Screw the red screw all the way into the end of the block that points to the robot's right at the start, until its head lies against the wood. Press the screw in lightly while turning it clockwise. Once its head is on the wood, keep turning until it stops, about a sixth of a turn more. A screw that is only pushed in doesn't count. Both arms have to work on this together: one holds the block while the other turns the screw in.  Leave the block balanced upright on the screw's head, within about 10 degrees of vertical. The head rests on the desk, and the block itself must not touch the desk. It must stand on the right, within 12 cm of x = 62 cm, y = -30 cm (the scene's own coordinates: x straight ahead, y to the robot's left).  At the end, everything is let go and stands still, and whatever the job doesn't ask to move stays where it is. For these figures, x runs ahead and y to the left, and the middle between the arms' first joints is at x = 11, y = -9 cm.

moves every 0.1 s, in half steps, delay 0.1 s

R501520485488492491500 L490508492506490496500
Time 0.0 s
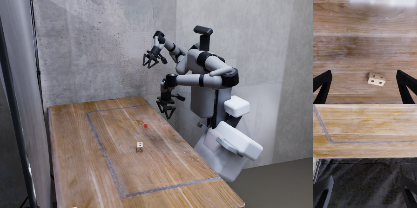C520 R483626758448581474538496408089e546625829 L513672660498600501534501406089e588606621

R502540471479484482500 L480518480512478491500
R501548473476480478492 L472524471514470490494
R505542476475478482492 L472524473514472490494
R503542480474476484491e491532495 L473526475515474488494e478516502
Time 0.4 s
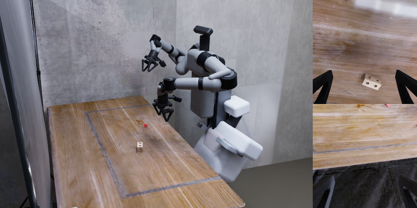C520 R482635753464582455547475416081e545628829 L508675656502599510549508413083e586609621

R502542482476474485500e486536493 L474526473513472488500e475512504
R502538477478472490494 L466516470512472491495
R500538477479470492500 L464514472514474492500
R502552471487468495493 L472520473514476492494
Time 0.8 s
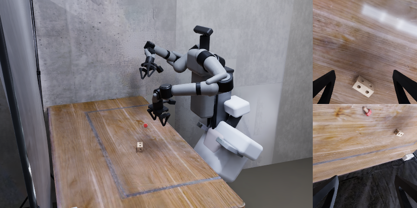C520 R482646749483576437557456431073e542635826 L503679651508597521565511425077e582613622

R502550465493470502495 L475518476512478491500
R501536468494474504500 L479514482509482493500e480502503
R500532464502478505500e472514483 L481516482507482492500e480496503
R501540456508480507500e467496492 L477510481508482495500
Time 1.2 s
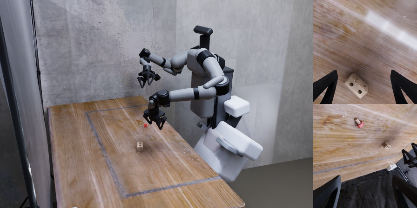C520 R482657743495574433568454443068e535643822 L500683647510595529575512435073e578616623

R506546453512478507500 L475510480510482495500
R505546453516480508491 L480514480511480493493
R501540451519482511491 L480516480509480493493
R501536456519484511500e445432505 L482516480507482492500e476500506
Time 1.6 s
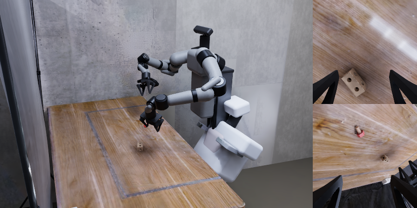C520 R484668733502581442577462449058e527640819 L495685643508592537583514446066e574618623

R497538461523484513500e436416500 L481518482509482493500e474500507
R500542460529482513500 L475514480511478493500
R493526468523488513500 L476510485510482495500
R482520461522490515494 L478514484511482493495
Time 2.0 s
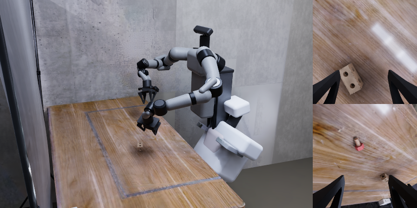C520 R486678724503590456584474453058e515631815 L491688639508589545590513458066e570619625

R489534455529488513494 L479520482512478490495e471508510
R497518463518490509500e455478454 L486516486507482492500e476496508
R486508463517490511500e455466449 L483514487508484495500
R485526465527490512500 L473512488513478494500
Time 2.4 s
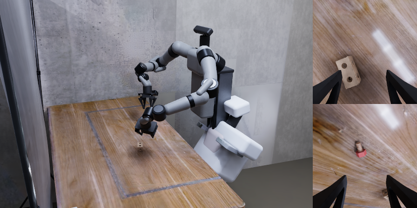C520 R484685719499596473588488455052e505628803 L487690637506586551595511470061e565621626

R495534456533486510500 L476524483515472488500
R495522456529486508500 L483526487513476488500
R488506468518492509500 L491520497509486493500e474502512
R494506475517492506500e475460442 L492518497509486493500e477498511
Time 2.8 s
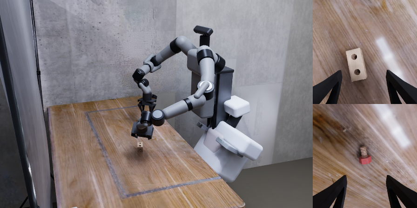C520 R485692712496600494592501461052e497622788 L483694634502581559599507487061e561624629

R498514482521494506500e477458436 L486512493508484495500
R495510479519494505500 L483508494508484496500
R494500476511494504500 L491510497506490496500
R495502485509496503500 L494512498506490496500
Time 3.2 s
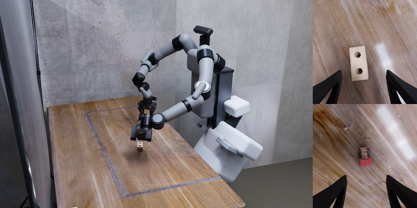C520 R484696709493599507593509464052e493617777 L480696633498578563600505496061e558625630

R503508492512496502500 L496512499506490496500
R500506494512496502500e494472459 L498514499507490494500e482496508
R500502489510496502500e496472460 L499514497507492494500e479494509
R497500486508496503500 L497510497503492497500
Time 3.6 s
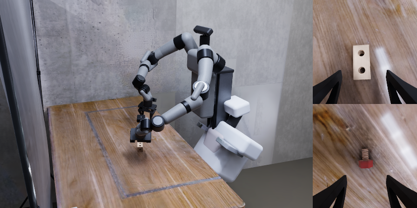C520 R484698709491598516594514468052e492614770 L481699632497575566600500503061e556625631

R498502489508496503500 L489502500504494500500
R505506493508496501500 L494502498503494497500
R502502494 L498506499
R501496496e500486489 L502506501
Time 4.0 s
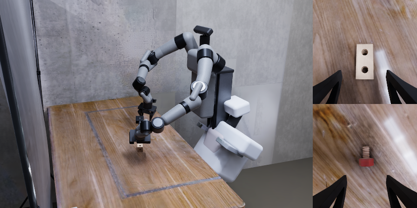C520 R484699708490597520594516469052e492612765 L478698632494574567600501507061e554625632

R501496498e500486494 L504506501
R499496497 L505504498
R500498496 L505504498
L504504500
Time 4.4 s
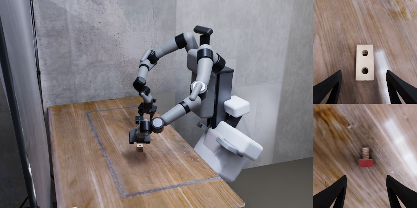C520 R484699708490597521594516470052e492611764 L479698632495574567600501507061e554625632

hold
hold
hold
hold
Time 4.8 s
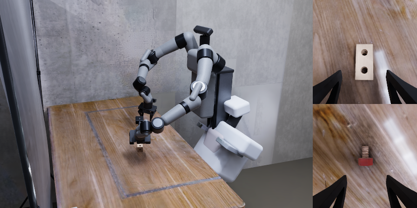C520 R484699708490597520594516470052e492611764 L479698632495574567600500507061e554626633

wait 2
R498520506503500499500 L500516513
R495534509504498500500 L498530523
R500540511 L497534525
R507524505 L501526520
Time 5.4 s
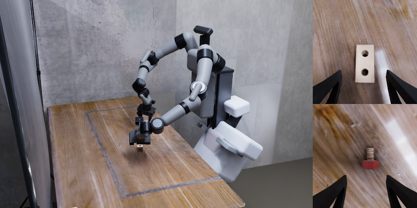C520 R482703709489597522594518471052e492613763 L478702634495574567600501507061e554626633

R506518502503500497500e502500490 L501520513
R503518503e501496485 L500518511
R500518504 L500520511499502502500
R499512502 L500520511e486504510
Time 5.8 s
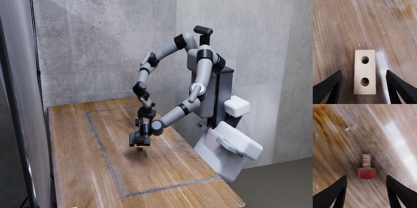C520 R483707710490597524594517471052e493615762 L478705637496574567600500506061e553628634

R501512503 L501518509e486502510
R505514504 L500512506
R504512501501500498500e500492487 L492504504
R504512501e501488485 L494506504
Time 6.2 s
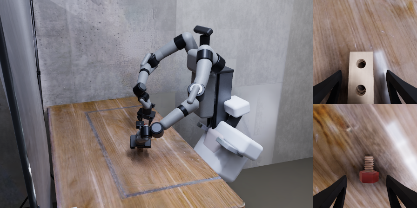C520 R483709710491597524594516471052e493615761 L479708638496574567600500506061e551629635

R499508504502498501500 L498510506
R498504499 L497506503
L498502499
hold
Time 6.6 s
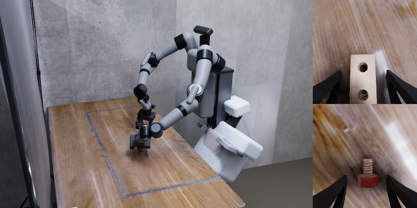C520 R482710710490596524594517471052e493615760 L478709639496574567600500506061e551630636

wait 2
R503500503503502499500
R504496506501506498500
R505498504500504500460 L501502498500500500460
R499498504501502503460 L503502499500500500460
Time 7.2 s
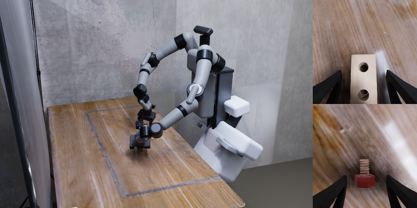C520 R483710710491597524594516469038e493614760 L478709639496574567600501506047e551630636

R500498506502500501462 L501502503501500498460
R500500504500500500477 L499500504500500500472
R499500504500500500477 L499500502500500500472
R499500504500500500477 L500500500500500500472
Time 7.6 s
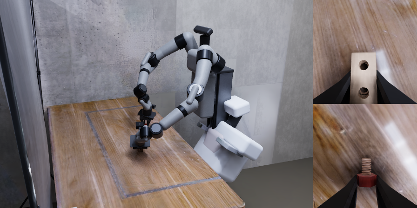C520 R483710710491597525594516469024e493614762 L478709638495574567600501506029e551630636

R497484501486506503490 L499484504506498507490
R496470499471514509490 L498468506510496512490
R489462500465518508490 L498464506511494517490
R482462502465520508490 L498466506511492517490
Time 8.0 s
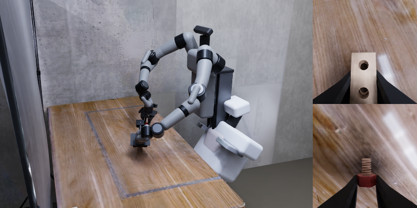C520 R484706709489599509591514461024e493611771 L477704640489569571599507509029e554629634

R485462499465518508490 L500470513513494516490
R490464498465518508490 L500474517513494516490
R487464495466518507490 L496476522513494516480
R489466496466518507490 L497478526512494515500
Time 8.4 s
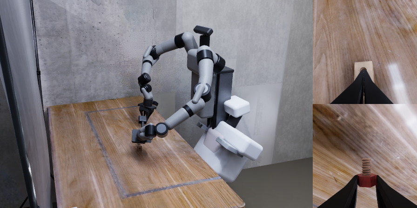C520 R482698708482597486585508447024e496607786 L477699643478561576597517515000e560628631

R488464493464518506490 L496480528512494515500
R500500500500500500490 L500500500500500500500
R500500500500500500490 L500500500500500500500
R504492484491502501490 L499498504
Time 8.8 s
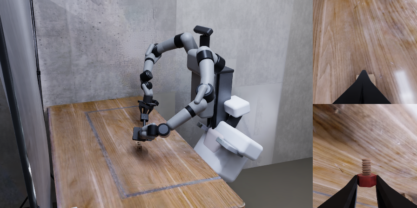C520 R481695707479595478582504442024e499606793 L477698646474557578596520517000e562628630

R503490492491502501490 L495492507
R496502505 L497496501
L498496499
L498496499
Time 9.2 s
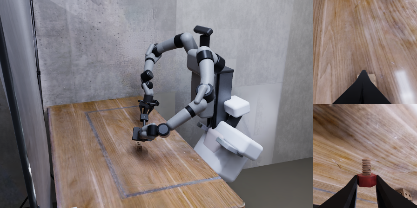C520 R481694706478594474581503441024e499606794 L476697646473556578596521517000e562628630

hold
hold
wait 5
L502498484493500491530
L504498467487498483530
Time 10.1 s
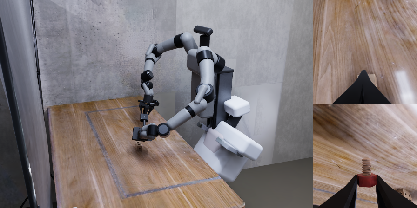C520 R481694706478594474581503442024e499606794 L476698646474557578596520518007e562627630

L501492468490500488523
L500492472491500490535
L504502472490498486531
L505506470490498486518
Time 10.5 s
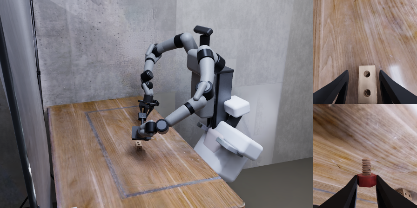C520 R481694706478594474581503442024e499606794 L476696641479564574598512518057e561624629

L501500475491500490500
L500502483492500493500
L501504485493500491500
L501506485493498489500
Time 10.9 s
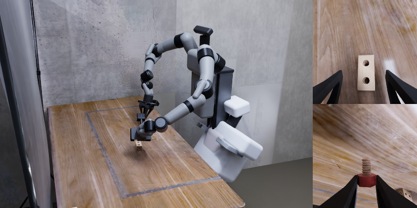C520 R481694706478594474581503442024e499606794 L476696638482568571598508517059e560622629

L503508486491498488500
L503508486491500488500
L503506486493500489500
L499504491496500494500
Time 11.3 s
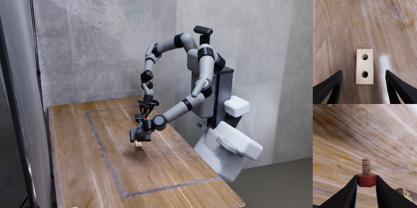C520 R481694706478594474581503442024e499606794 L477697636486572568598502518059e559621630

L500502494
L502502494
L502502494
L500502494
L502502494
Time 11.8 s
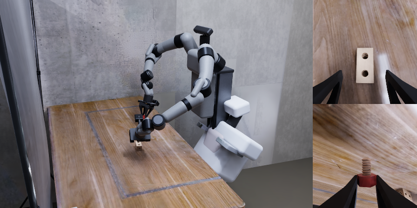C520 R481694706478594474581503442024e499606794 L477697636487573567598501517059e558621630

hold
hold
hold
L497516509
L495530519
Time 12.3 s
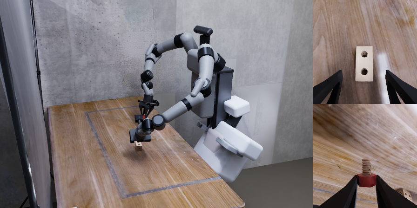C520 R481694706478594474581503442024e499606794 L477698636488574567599501517059e558622630

L495536526
L498526518
L500524511
L499522508
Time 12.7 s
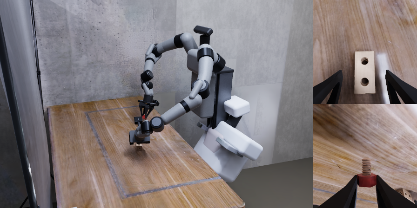C520 R481694706478594474581503442024e499606794 L476703639488574567599501516059e556624632

L498522510
L498518510
L500514506
L498512506
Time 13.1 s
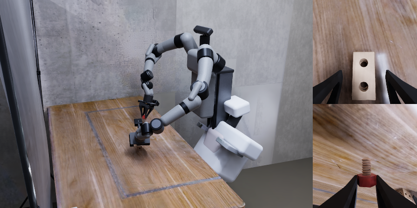C520 R481694706478594474581503442024e499606794 L476706640489574567599500517059e555626633

L498514506
L497514508
L499514508
L500510504
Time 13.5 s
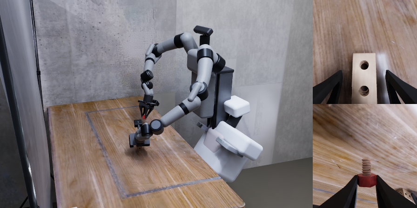C520 R481694706478594474581503442024e499606794 L476708641489574567599500517059e555626633

L499506502
hold
hold
hold
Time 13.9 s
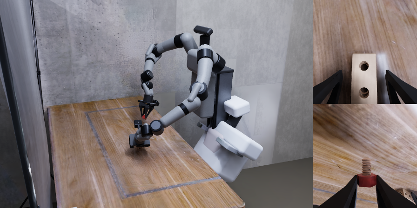C520 R481694706478594474581503442024e499606794 L476708642488574567599500517059e555627633

hold
hold
hold
hold
hold
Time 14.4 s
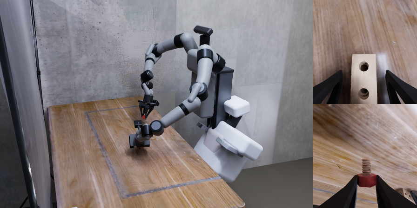C520 R481694706478594474581503442024e499606794 L476708642488573567599501517059e555627633

hold
L500500500500502500460
L500500500500502500460
L502500501501500498460
L504502501501500498472
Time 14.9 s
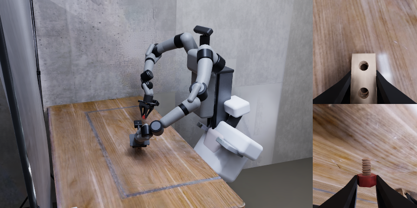C520 R481694706478594474581503442024e499606794 L475708641487573567599501517029e555627633

L501500503500502500472
L501498503500502500472
R499490497486506503490 L500480504507498511490
R498482495470512506490 L497456508513496522490
R497476497465514508490 L497450509516494527490
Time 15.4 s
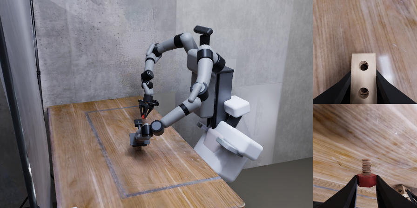C520 R480691704474590465579498438024e501606798 L475704643482569570598507518029e557627632

R496478500465514508490 L497458514514494526490
R499476497466514507490 L497466526516496527490
R497476497466514507490 L496468535516496527490
R495474492465514508490 L495472537516494527490
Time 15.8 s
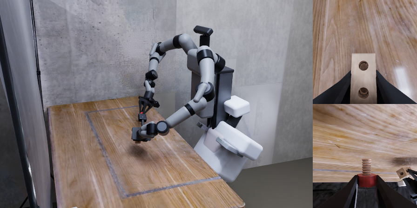C520 R477685703464576446573487433024e507606806 L474697647468557576594524523029e563627629

R495474492466512507490 L494472538515494529490
R496476488464512506490 L495476543517494528490
R493474485464512506490 L495478547517496528490
R497478484464512506490 L495480547517496528490
